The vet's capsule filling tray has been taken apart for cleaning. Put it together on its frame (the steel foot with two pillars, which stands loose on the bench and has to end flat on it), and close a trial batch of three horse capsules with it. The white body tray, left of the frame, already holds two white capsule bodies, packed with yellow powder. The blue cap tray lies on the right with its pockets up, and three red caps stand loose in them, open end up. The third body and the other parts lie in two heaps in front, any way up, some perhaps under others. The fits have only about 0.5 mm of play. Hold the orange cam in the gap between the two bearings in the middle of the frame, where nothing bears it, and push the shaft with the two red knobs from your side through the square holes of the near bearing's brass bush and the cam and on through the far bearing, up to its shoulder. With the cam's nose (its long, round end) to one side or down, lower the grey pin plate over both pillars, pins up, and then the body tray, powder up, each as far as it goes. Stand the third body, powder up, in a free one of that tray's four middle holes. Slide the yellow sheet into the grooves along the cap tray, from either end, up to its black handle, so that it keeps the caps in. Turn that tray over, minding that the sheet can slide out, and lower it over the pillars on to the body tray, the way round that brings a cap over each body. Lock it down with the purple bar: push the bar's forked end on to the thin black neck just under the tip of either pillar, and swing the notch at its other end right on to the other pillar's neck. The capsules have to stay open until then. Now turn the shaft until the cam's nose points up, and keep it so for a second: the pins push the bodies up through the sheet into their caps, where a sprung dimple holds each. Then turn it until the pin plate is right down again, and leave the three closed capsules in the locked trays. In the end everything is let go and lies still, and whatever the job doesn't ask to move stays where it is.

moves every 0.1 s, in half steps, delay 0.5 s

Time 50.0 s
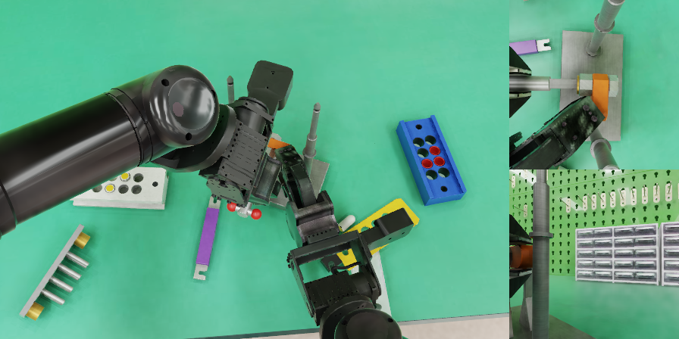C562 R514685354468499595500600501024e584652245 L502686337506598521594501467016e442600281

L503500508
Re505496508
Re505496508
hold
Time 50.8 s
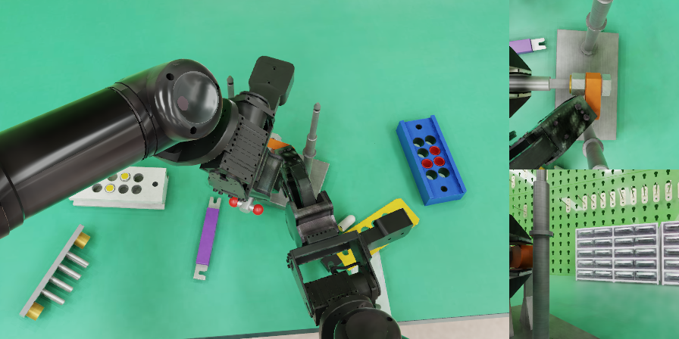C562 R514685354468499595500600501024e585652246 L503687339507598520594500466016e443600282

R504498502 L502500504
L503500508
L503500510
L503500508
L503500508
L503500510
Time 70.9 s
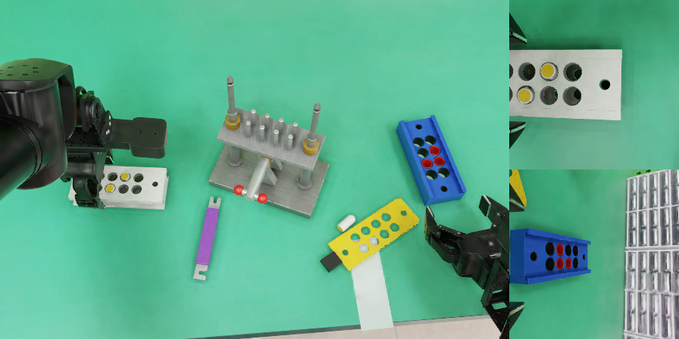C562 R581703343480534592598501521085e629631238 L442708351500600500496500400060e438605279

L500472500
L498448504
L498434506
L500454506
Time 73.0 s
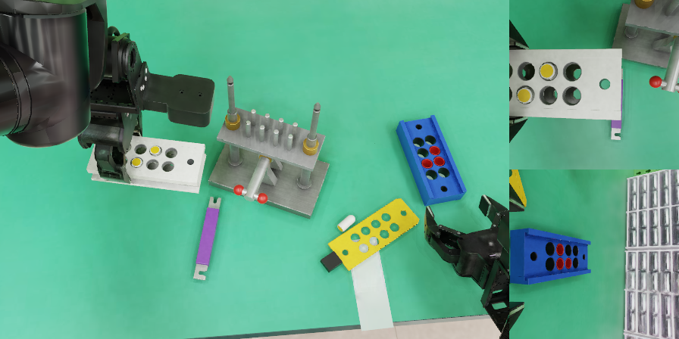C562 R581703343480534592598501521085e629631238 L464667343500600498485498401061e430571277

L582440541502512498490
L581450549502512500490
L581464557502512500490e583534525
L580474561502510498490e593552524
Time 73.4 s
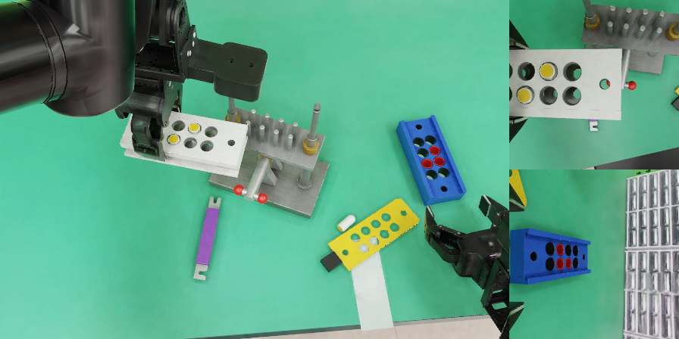C562 R581703343480534592598501521085e629631238 L478653344499600498477498403061e437566279

L561500544500506496490
L540520529
L515526513
L506520504
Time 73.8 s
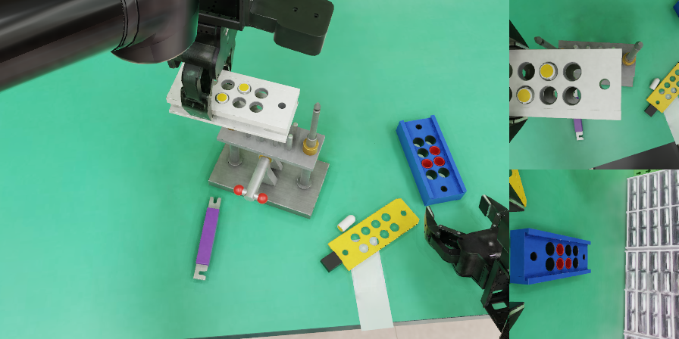C562 R581703343480534592598501521085e629631238 L494642354498600499468499405061e451566282

L502510500
Le496512502
Le496512502
L504502498
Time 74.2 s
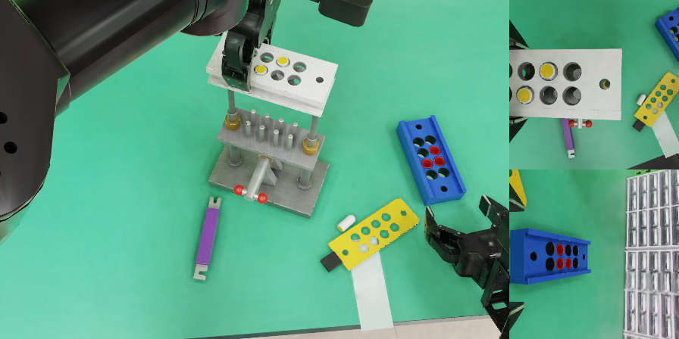C562 R581703343480534592598501521085e629631238 L503644360500600499466499406061e463574285

hold
hold
hold
hold
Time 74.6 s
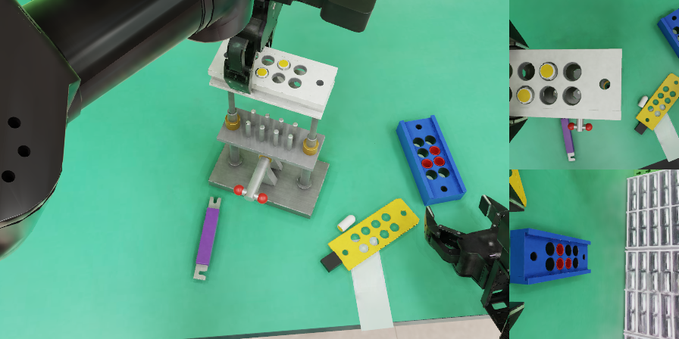C562 R581703343480534592598501521085e629631238 L503645360500600500466499406061e463576285

L500508498500502500490
L500516496
L498518496
L498516498
L498518500
L498520500
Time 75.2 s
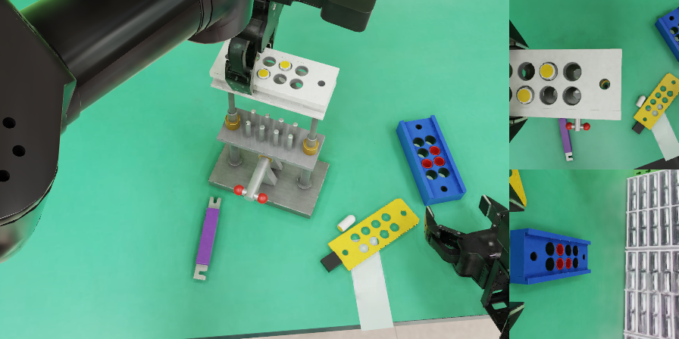C562 R581703343480534592598501521085e629631238 L503646360500600499465499406061e463577285

L500520500e496526502
L500522500e496528502
L502526498
L500524500
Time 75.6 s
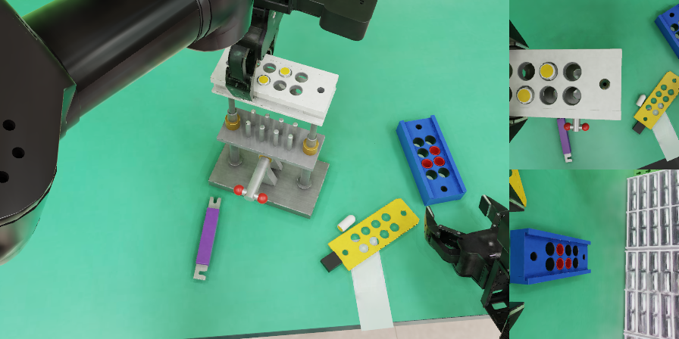C562 R581703343480534592598501521085e629631238 L503648360500600499465499406061e463578286

L500520500
L500522500
L500522500
L500524500
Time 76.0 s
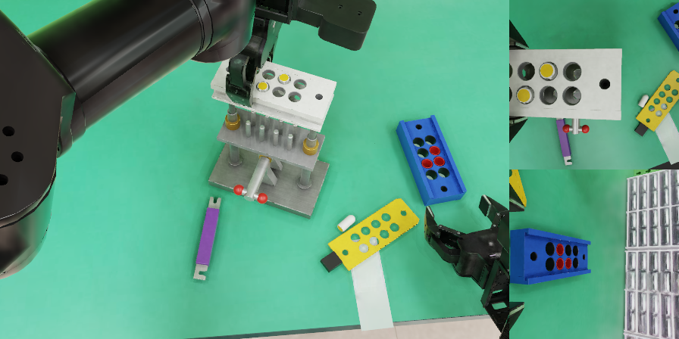C562 R581703343480534592598501521085e629631238 L503652360500600499465499406061e463582286

L500522500
L500522500
L500522500e498526500
L500524500e498528500
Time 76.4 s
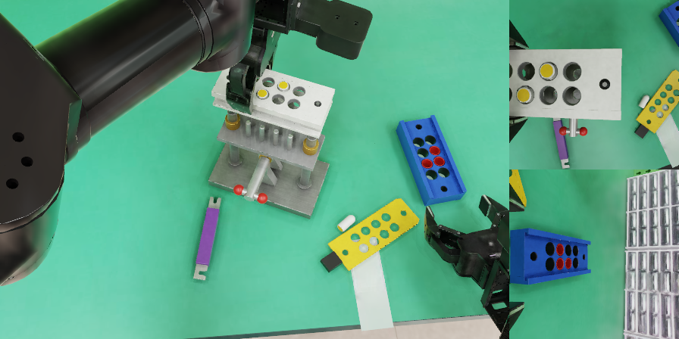C562 R581703343480534592598501521085e629631238 L503656360500600499465499406061e463584286

L500526498
L500522498
L500514498
L500514498
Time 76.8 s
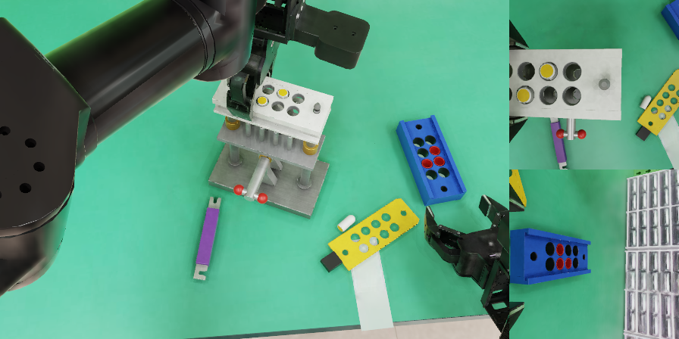C562 R581703343480534592598501521085e629631238 L503660360499600499465499406061e464587286

L500516498
L500518498
L500516498
L500516498
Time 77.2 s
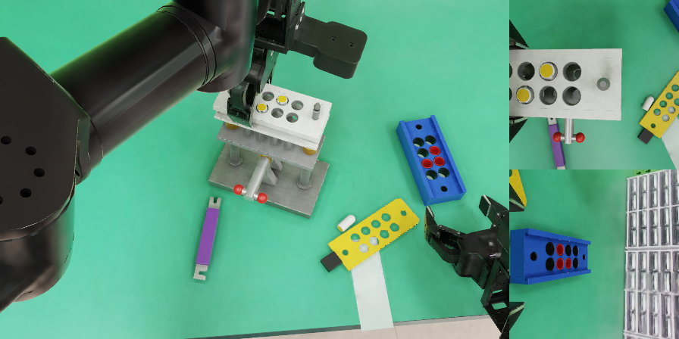C562 R581703343480534592598501521085e629631238 L503663360500600499465499406061e464590286

L500512498
L500508498
L500504498
L500504498
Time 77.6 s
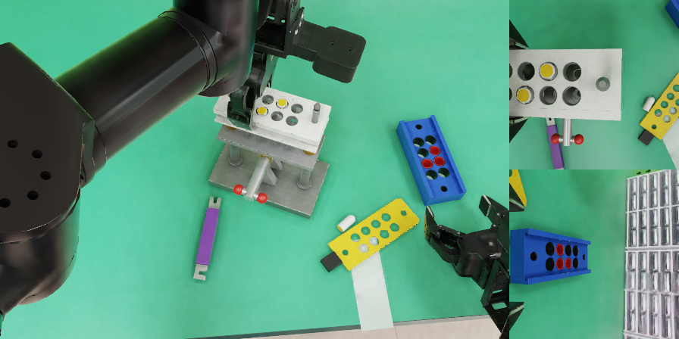C562 R581703343480534592598501521085e629631238 L503666360500600499465499406061e464591286

hold
hold
hold
hold
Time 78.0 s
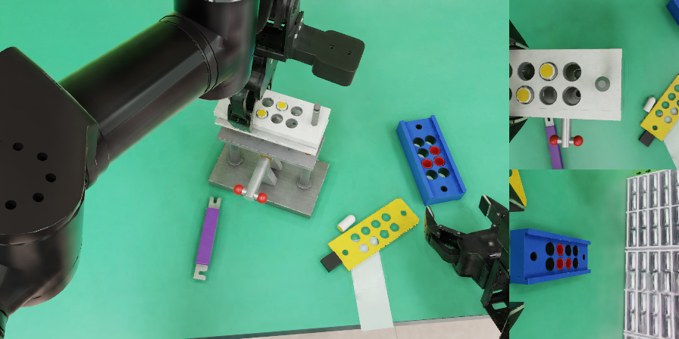C562 R581703343480534592598501521085e629630238 L503667360500600499465500406061e465592285

R477496487498490498495 L500502500500500500514
R452492473494478496495 L500502500500500500514
R429484457490466493486 L500502500500500500513
R415478451488458493489 L500498504500500500505
R409474448486454493482 L500482504
R411474450489456491488 L500466502
R421484475492466494487 L492434497500498498500
R428498495494474496493 L486412493498494496500
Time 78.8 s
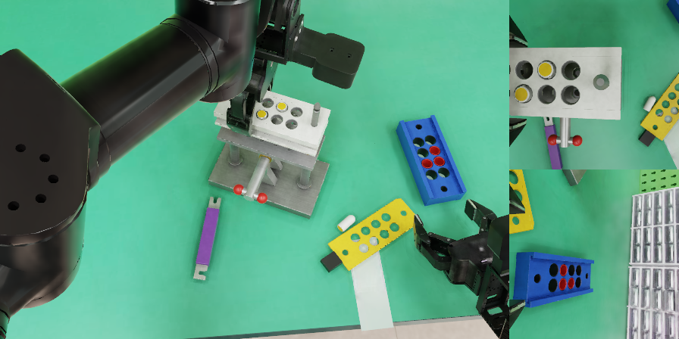C562 R571703337468539586594500535078e631628238 L503667360500600499465499406073e465592285

R449506513498486498500 L471390486497490492500e434454498
R470510524 L461380478493488490500e422452493
R489512515 L458378471493484488500
R496504506 L456378471493484488500
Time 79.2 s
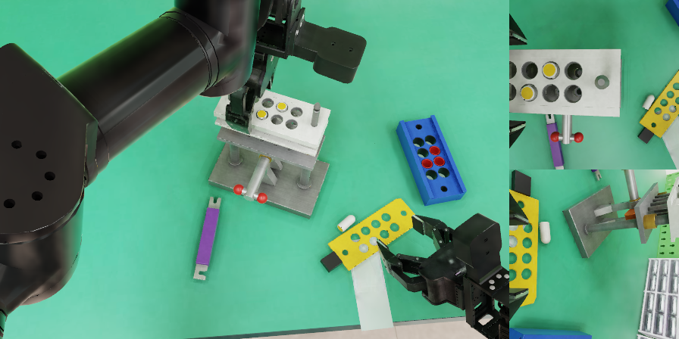C562 R551700327445549568578500563058e633623241 L502660359500600497467497406074e460588285

L446386465497482486500
L436394460499476486500
L425408449503470486500
L419422443507464484500
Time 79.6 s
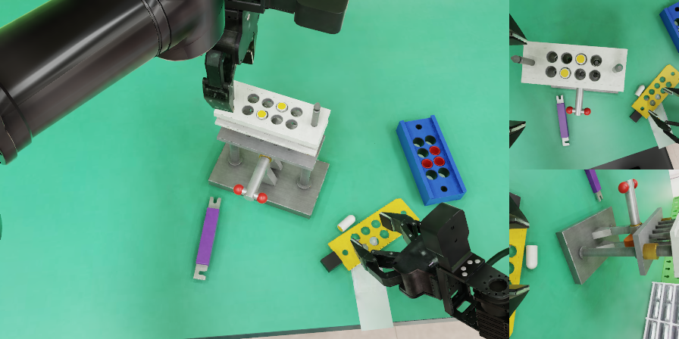C562 R545701330443550565575500566056e631625244 L495641353506599492475493403074e448580284

L408456436513458485500
L404486432519452487500e380504408
L412532434521456491500e396532409
L421560443522462495500
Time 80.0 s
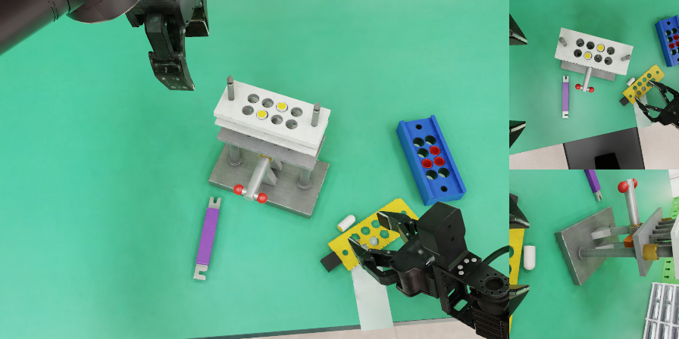C562 R545701330443550565575500566056e630625245 L483621344518598491492492401074e430571276

L439578448516470497500
L451578455514476497500
L468556470510484497500
L475540478506488498500
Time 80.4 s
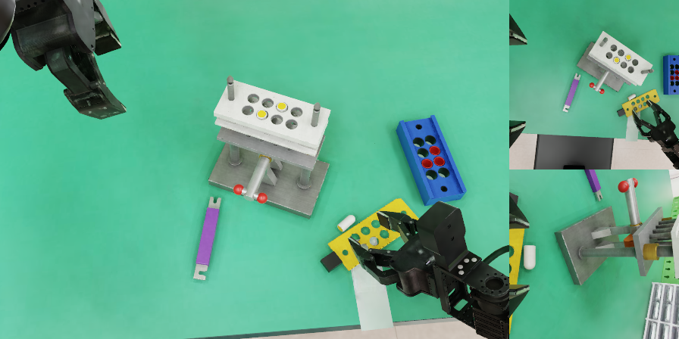C562 R545701330443550565575500566056e630625245 L464618332526596511525504403074e409573261

L489518491504494500500
L496506496
hold
L500498502
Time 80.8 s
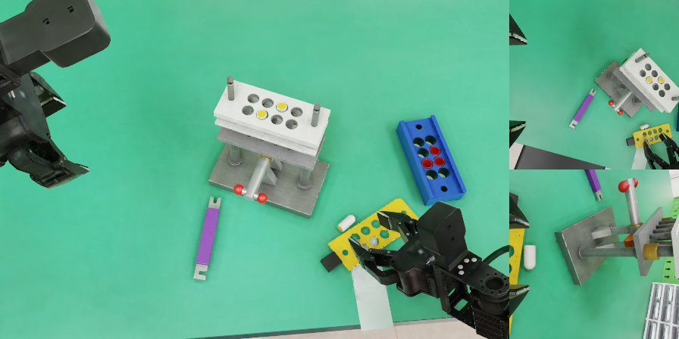C562 R545701330443550565575500566056e630625245 L454633323525593526543513410074e397582249

hold
hold
hold
R498504504
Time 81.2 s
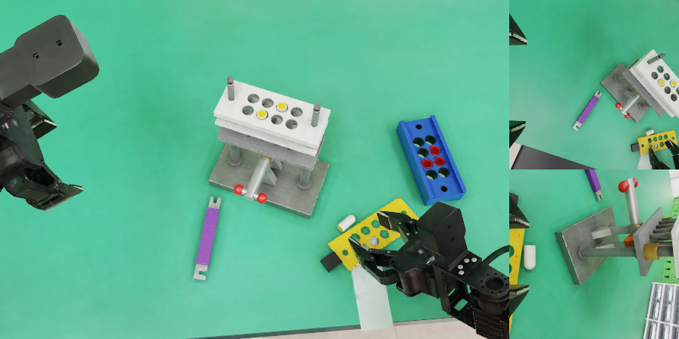C562 R545701330443550565575500566056e630625245 L452635322524593528545515412074e395585246

R494506508
R487506509
R485506509
R487506509
R485506509
R485506509500500502500
R488502507
R489502509
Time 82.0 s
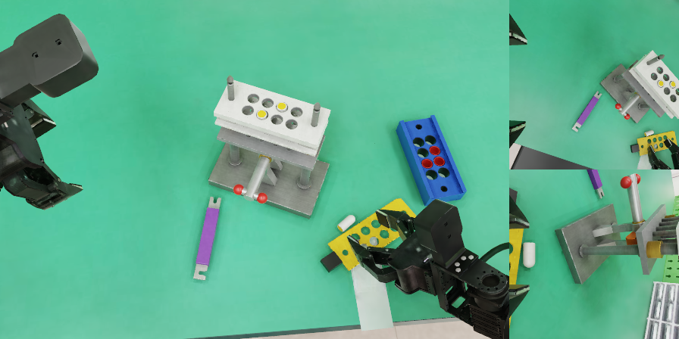C562 R545703332443550565575500566056e628626246 L452635322524593528545515412074e395585246

R487502511
R487504511
R485502511
R487504511
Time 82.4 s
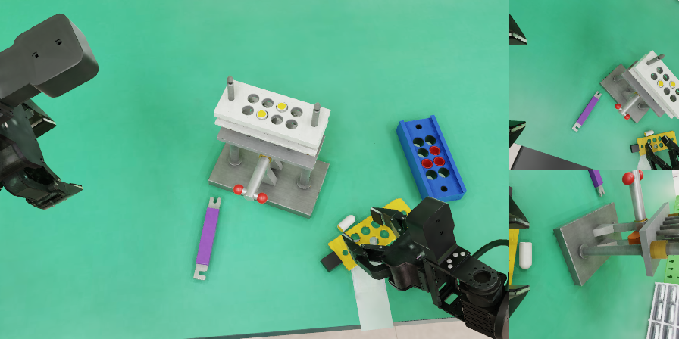C562 R543705333443550565575500566056e626628247 L452635322524593528545515412074e395585246

R487502509
R487502509
R485502511
R487502511
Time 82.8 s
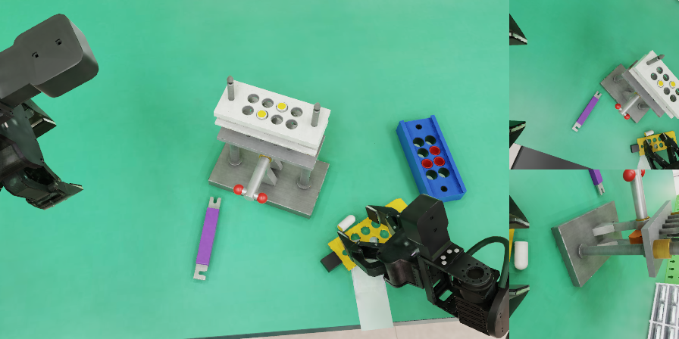C562 R542706335443550565575500566056e625629248 L452635322524593528545515412074e395585246

R492500505
R496500502
hold
hold
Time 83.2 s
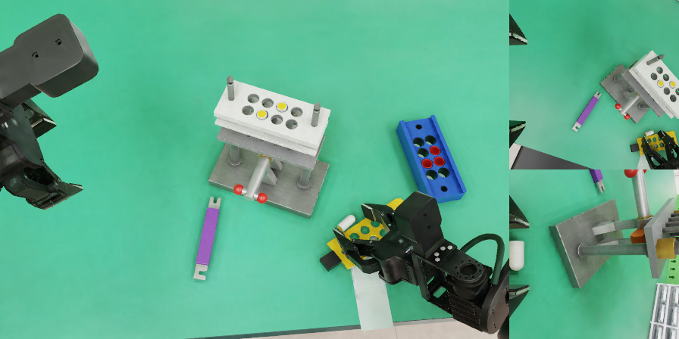C562 R540707336443550565575500566056e623630249 L452635322524593528545515412074e395585246

hold
hold
hold
hold
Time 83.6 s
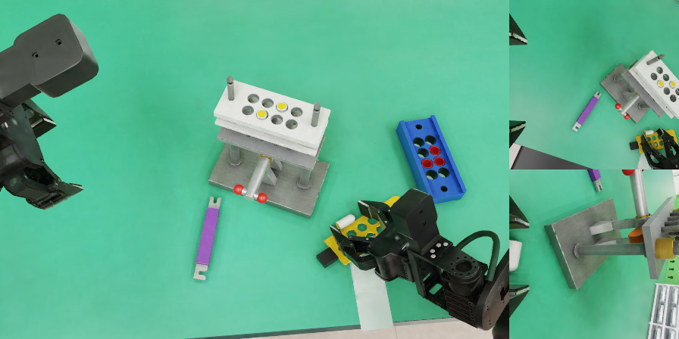C562 R539707337443550565575500566056e622631250 L452635322524593528545515412074e395585246

R500500500500502500460
R500500500500502500460
R498500498498500500460
R498500500498500500470
R500498500500500500470
R500500500500500500470
R500486500
R500472500
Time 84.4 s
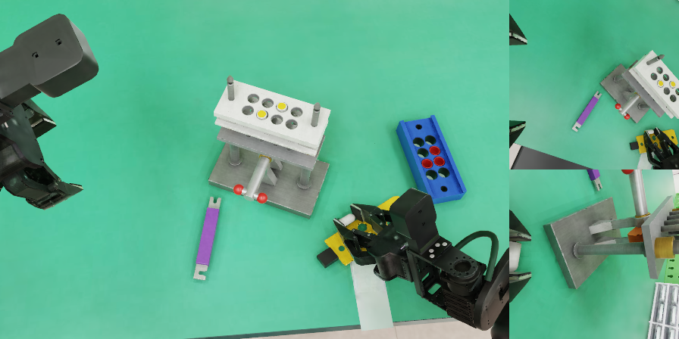C562 R539707337443550565576500565031e622631250 L452635322524593528545515412074e395585246

R502450502
R504434504
R503452508
R505480508
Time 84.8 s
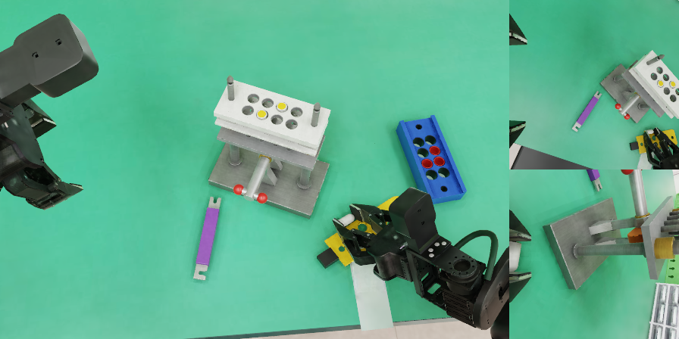C562 R539706337443550565575501566031e623630250 L452635322524593528545515412074e395585246

R504498502
hold
hold
hold
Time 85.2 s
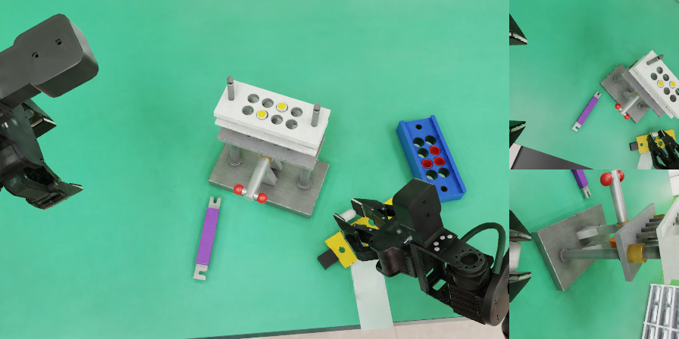C562 R538697337443550565575501566031e626627250 L452635322524593528545515412074e395585246

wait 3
R477500481502512498490
R452498461504524498490
R409500424502534500490
R392504409502542500490
R374502396502542502490
R376504398500544502490
R405522424498528504490
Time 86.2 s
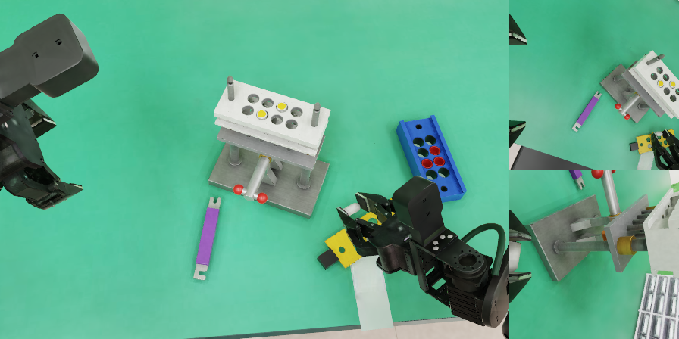C562 R537696335451549572582497557031e623630249 L452635322524593528545515412074e395585246

R435544452498512504490e422550463
R479544483500506500490e460528471
R489534489
R498514498
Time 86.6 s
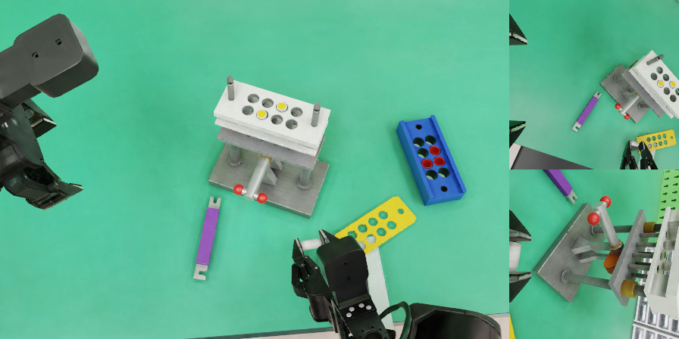C562 R519696319482547586597493525031e610642245 L452635322524593528545515412074e395585246

R498504500
hold
hold
hold
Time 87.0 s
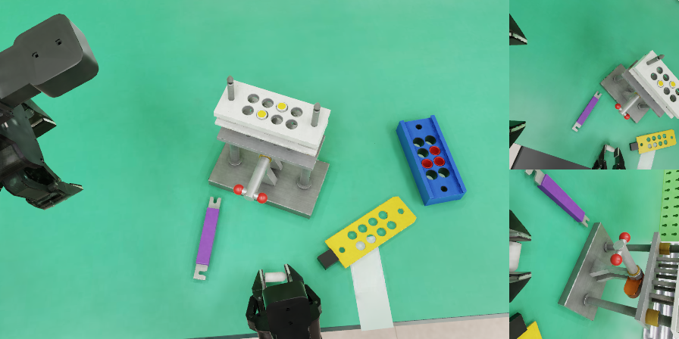C562 R511704313485547587598494520031e598650241 L452635322524593528545515412074e395585246

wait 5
R498506500
R498512500
R500514498498502498490
R500514498
R498510498500500500517
R500504498500500500517
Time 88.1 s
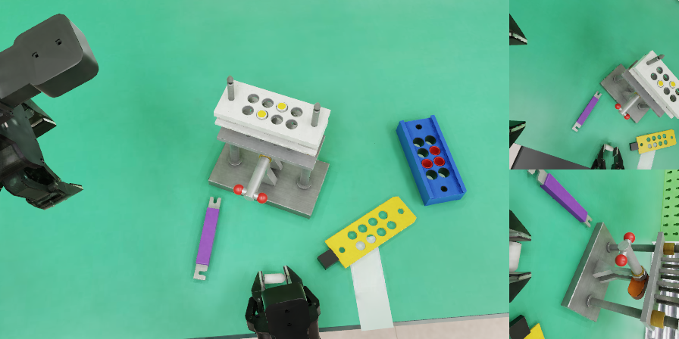C562 R511704313485547587598495520031e597651240 L452635322524593528545515412074e395585246

R500502498500500500515
R498502498500500500505
hold
hold
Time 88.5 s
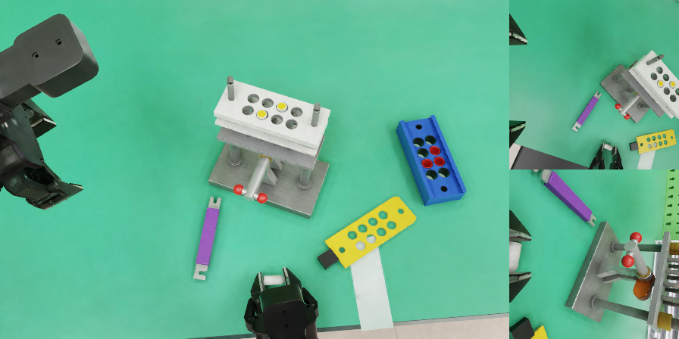C562 R511706313486548587598494519037e596651240 L452635322524593528545515412074e395585246

hold
hold
hold
hold
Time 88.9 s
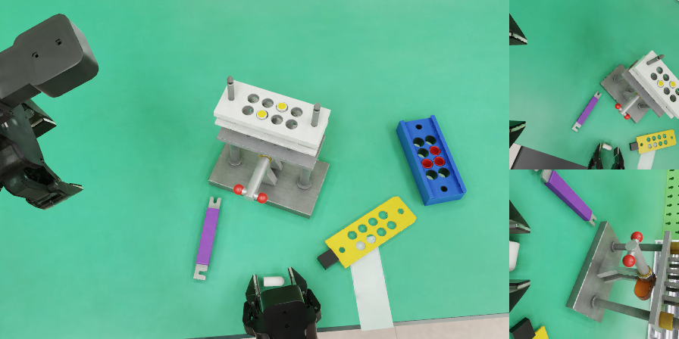C562 R510707313486547587598494519046e596651240 L452635322524593528545515412074e395585245

hold
R503492486 L516524497499506492500
R508484472 L533548492499510484500
R534480474502498502500 L547584483500514474491
R561478482 L557600480500518470491
R595488512504500500511 L558614474496518468487
R612494537506500502511 L560616474496520468492
R627498552506502502513 L556618473496518470489
R627498552506502502508 L558616474496518470493
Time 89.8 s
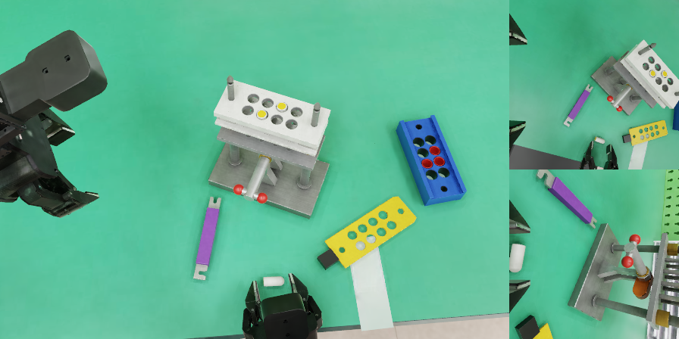C562 R512704309485547587598495519046e600650239 L459643322537589528539513409072e394589243

R627498552508500501511 L562616472496520470490
R629498552506500500508e558460478 L562618472496520470493
R629498552506502500512e550462477 L562616472496520470489
R631500550506504500508 L562616474496520470492e563604522
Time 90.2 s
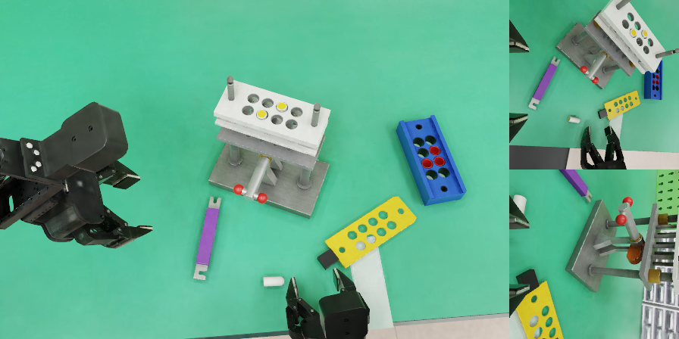C562 R534702315482543589598498520060e616643236 L474665318563575520525505403057e395600240

R627502548506502500511 L561602480498516476492e567596520
R627496552506502500508 L561586486497510482500
R603502557506502500509 L549554493499504492500
R578506561506502500505 L538534496
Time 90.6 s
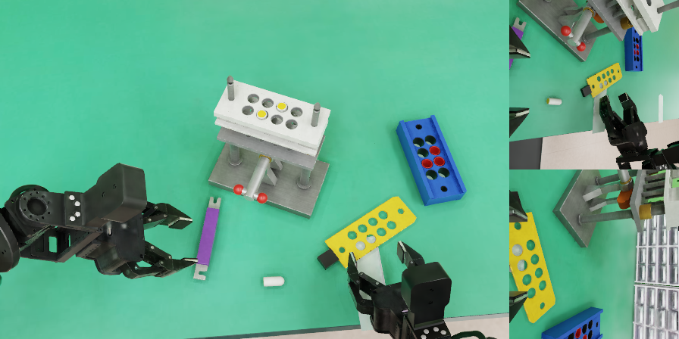C562 R554701325481539590598500521071e625636234 L486684314579561511513502401047e401612243

R535508554 L520514499
R505506546 L506506498
R492500526 L498504500
R499496512 L498504500
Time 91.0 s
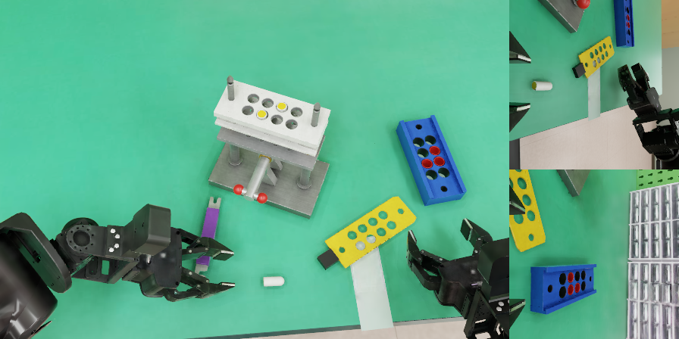C562 R577702334480535591598500521082e630631233 L498700312587550503504500400039e411626247

R502496504 L498504500
R502496504 L498504500
R502496504
R500496504
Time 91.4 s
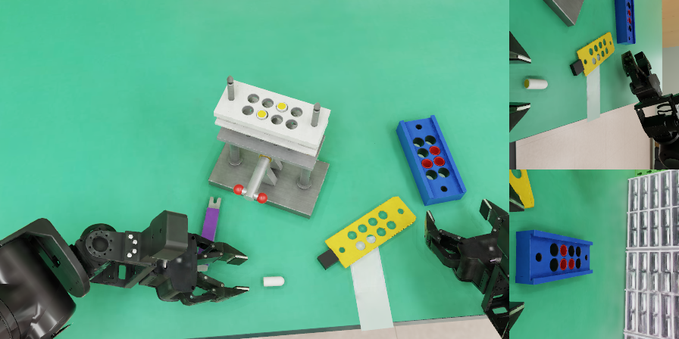C562 R580704342481534592598500521085e628632235 L500701312587549504504500400039e414629248

R500498504
hold
hold
hold
